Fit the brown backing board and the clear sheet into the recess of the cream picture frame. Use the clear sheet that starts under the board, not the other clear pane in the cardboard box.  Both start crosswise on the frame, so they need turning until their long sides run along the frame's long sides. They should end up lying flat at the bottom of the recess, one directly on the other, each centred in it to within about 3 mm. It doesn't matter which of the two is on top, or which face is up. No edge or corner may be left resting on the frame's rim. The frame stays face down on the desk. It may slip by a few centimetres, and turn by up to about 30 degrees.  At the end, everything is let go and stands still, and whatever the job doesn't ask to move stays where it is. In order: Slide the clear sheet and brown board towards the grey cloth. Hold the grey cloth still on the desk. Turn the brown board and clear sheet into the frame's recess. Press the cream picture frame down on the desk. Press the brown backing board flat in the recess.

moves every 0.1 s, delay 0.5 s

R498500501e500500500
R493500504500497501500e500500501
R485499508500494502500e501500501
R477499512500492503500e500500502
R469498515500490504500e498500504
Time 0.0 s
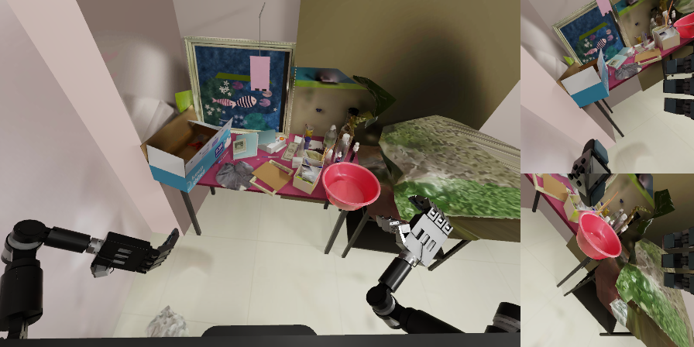C547 R619689366480577561403491479114e616647259 L394699350469534589595507530114e381646261 E500548

R461497517500488504500e498500504
R454495518500486504500e497500505
R447494518500484505500e497500505
R440492517500482506500e497500505
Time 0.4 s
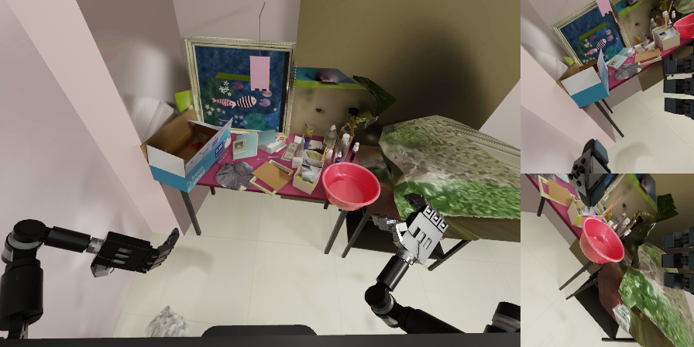C547 R615688368476576560404489475114e615647259 L394699350469534589595507530114e381646261 E500548

R435490514500480505500e498500506
R429488511499478505500e498499506
R425486506499477504500e497499507
R422485500499477503500e495499508
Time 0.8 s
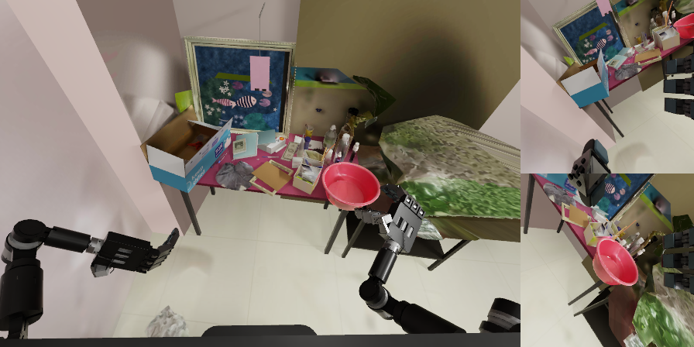C547 R594686376457573553413482455114e614647261 L394699350469534589595507530114e381646261 E500548

R420485495498476503500e495499509
R419484489498475502500e495499509
R421485482498474500500e495499509
R423487475498474498500e495498509
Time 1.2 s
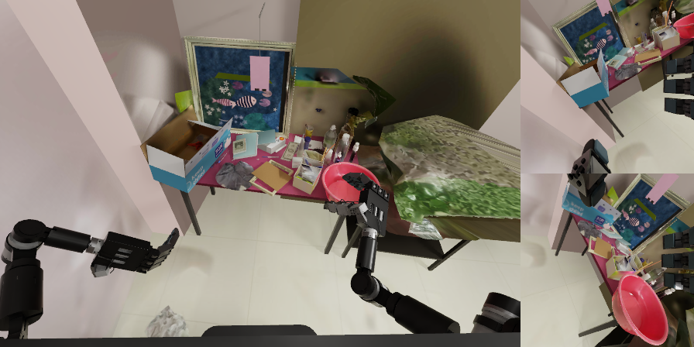C547 R563680381437569536433476430114e612646264 L394699350469534589595507530114e381646261 E500548

R426489469497475496500e494498510
R432491464497475495500e494498510
R439494460497476494500e495498510
R447499459497477491500e494497511
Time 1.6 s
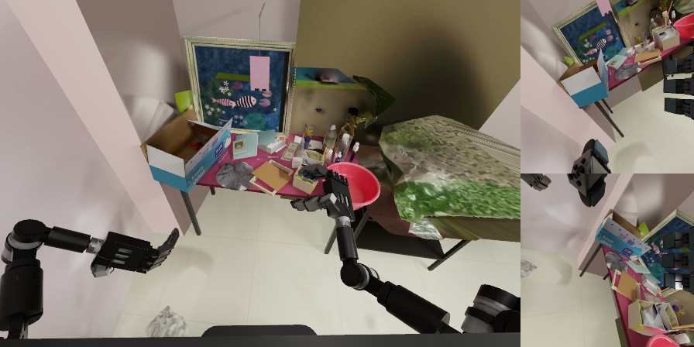C547 R528672376426567508464472411114e609646268 L394699350469534589595507530114e381646261 E500548

R455503458497478489500e494497511
R463507459497481487500e494497511
R472510460497483486500e494497511
R480512462497484485500e494497510
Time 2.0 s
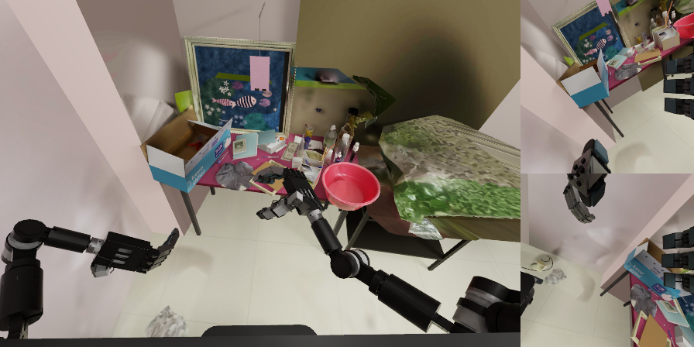C547 R501667364431570483493470405114e607645272 L394699350469534589595507530114e381646261 E500548

R488515468498487483500e494496510
R495517472497490483500e494496511
R505520481501492480500e495496511
R510517486500494481500e494496511
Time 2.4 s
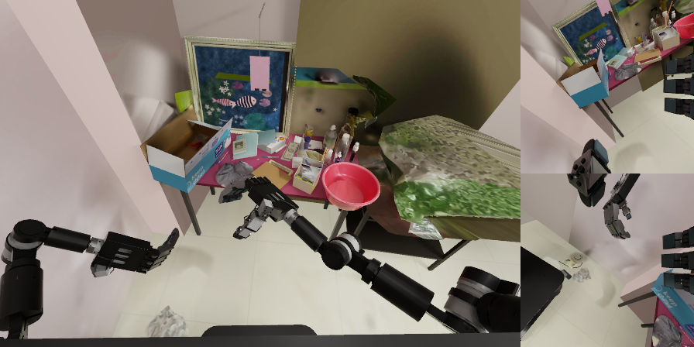C547 R481668343455580459520464409114e603644277 L394699350469534589595507530114e381646261 E500548

R515515491499497481500e494495511
R519513497500500482500e495495510
R523511502501502482500e495496509
R526508505501504483500e495495509
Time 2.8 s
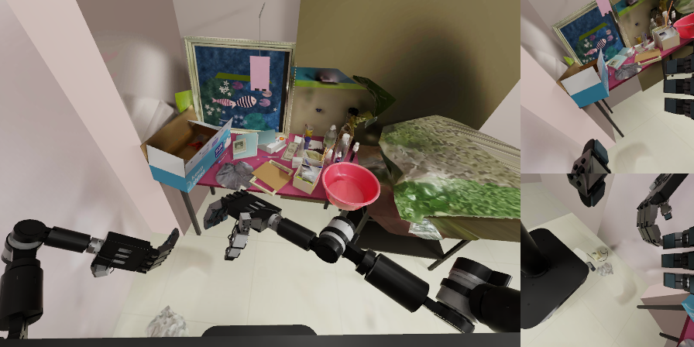C547 R477673332480586452525457413114e601642281 L394699350469534589595507530114e381646261 E500548

R528505508502507484500e496495509
R530502510502508485500e496495509
R530499512502509487500e496495508
R530496512502510488500e497496508
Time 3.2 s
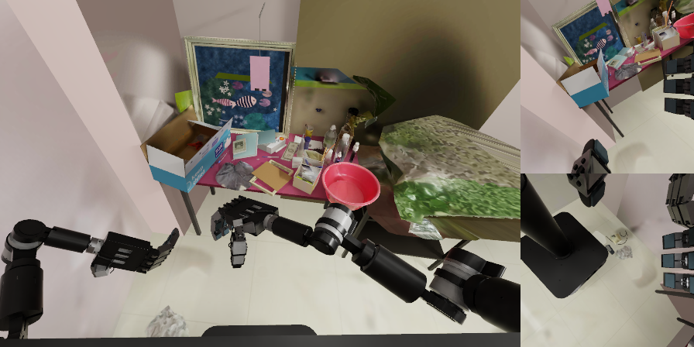C547 R484678329505588452515452413114e598641285 L394699350469534589595507530114e381646261 E500548

R530494512502511489500e496495508
R528492511503511491500e497496507
R527491510503511492500e497496506
R525490510502511493500e497496506
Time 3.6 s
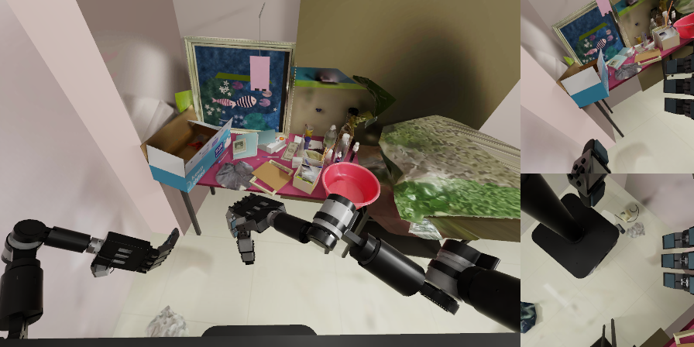C547 R495678333520586454496454412114e596638289 L394699350469534589595507530114e381646261 E500548

R524491508502511494500e497496506
R522491506502511496500e499497505
R519491506502510497500e499497504
R517493504502508497500e499498504
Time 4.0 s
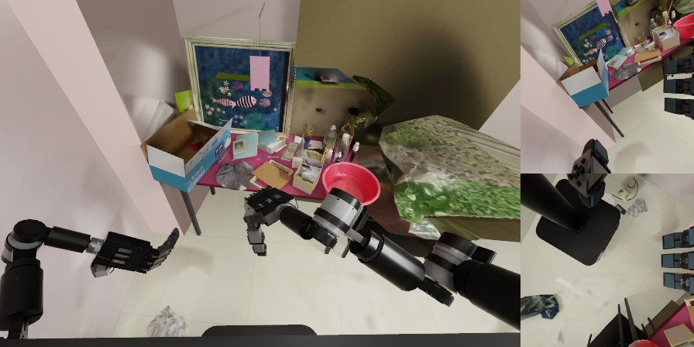C547 R507674339525585454474460412114e594636293 L394699350469534589595507530114e381646261 E500548

R514494503501507497500e499498503
R512495502501506498500e499498502
R508497501501504499500e501499502
R506500501e501500501
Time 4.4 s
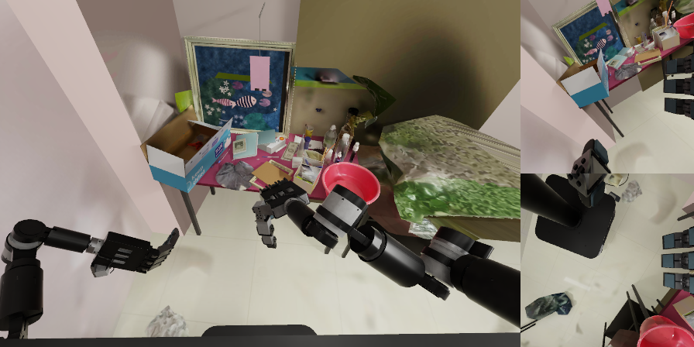C547 R516669342523585453458465416114e592635295 L394699350469534589595507530114e381646261 E500548

R504501500e501500500
R502502499
R502502500
R502502500
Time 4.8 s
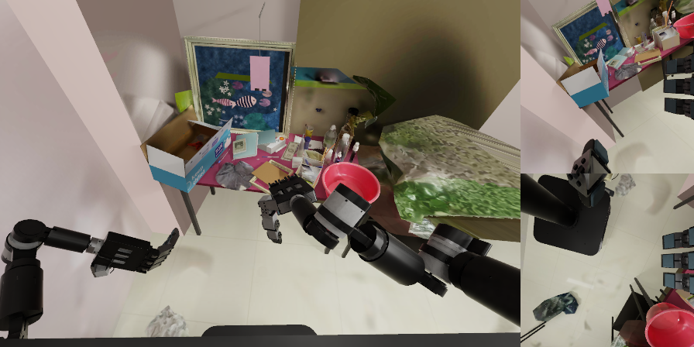C547 R520667343521586453451468419114e592634296 L394699350469534589595507530114e381646261 E500548

R502502499
R502501499
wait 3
L501499502501501500500e500500501
L507496506503503501500e501500503
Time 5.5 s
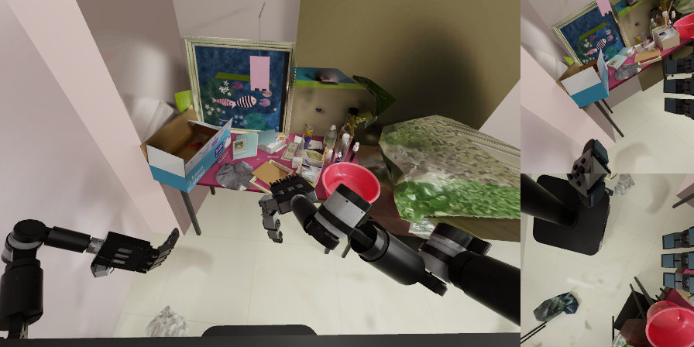C547 R520666343521586453451468419114e592634296 L394699350469534589595507530114e381646261 E500548

L514493513506506502500e501499506
L522489520509510503500e501498510
L529485525512514504500e502498513
L535480528515516505500e503497515
L542475530518519506500e503496517
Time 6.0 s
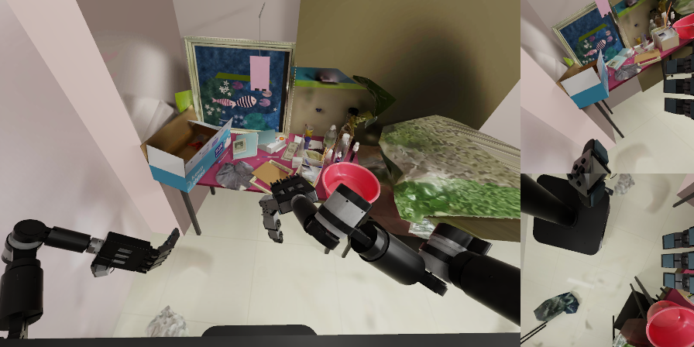C547 R520666343521586453451468419114e592634296 L395698351471533590596507529114e381646262 E500548

L549471530520522507500e502495519
L555468527522524507500e502494521
L558464523525526508500e502493521
L562461518527528509500e501491523
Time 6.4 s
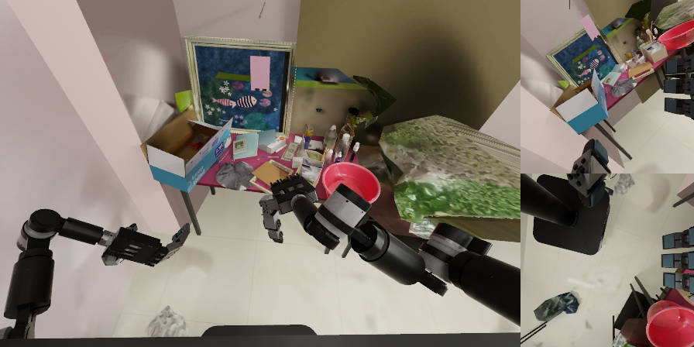C547 R520667343521586453451468419114e592634296 L406693360486517598599509513114e382645266 E500548

L564460511528530510500e500490525
L564460503530532510500e500488525
L563463494531533511500e499487525
L559467485531534512500e497485526
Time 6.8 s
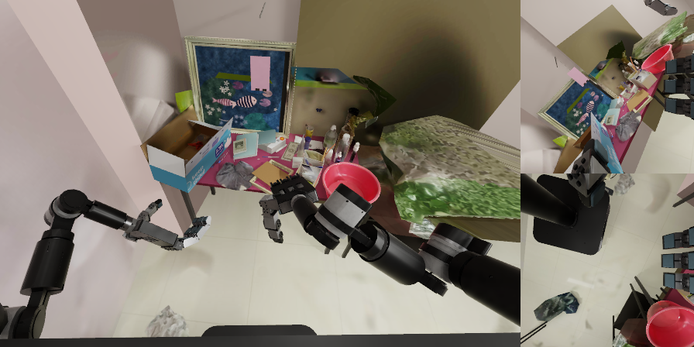C547 R520667343521586453451468419114e592634296 L431678373526481595595523478114e383642276 E500548

L554473478532535513500e496484526
L547480472532536514500e495482525
L539487466532537516500e495481525
L529495465531536516500e493481523
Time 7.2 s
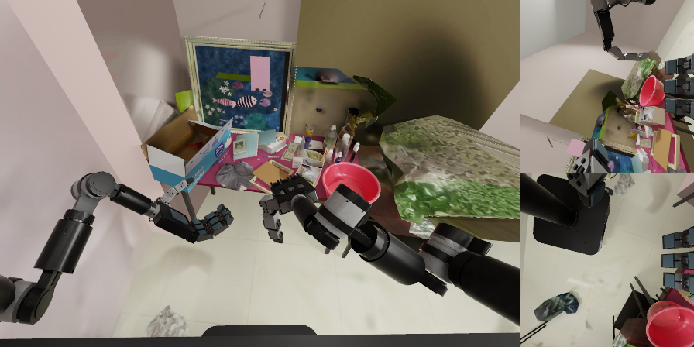C547 R520667343521586453451468419114e592634296 L460661374570454554571553454114e382637286 E500548

L519503465531535516500e492480521
L509509466530535517500e490479520
L500515469528534518500e490478519
L491518474527533517500e490479517
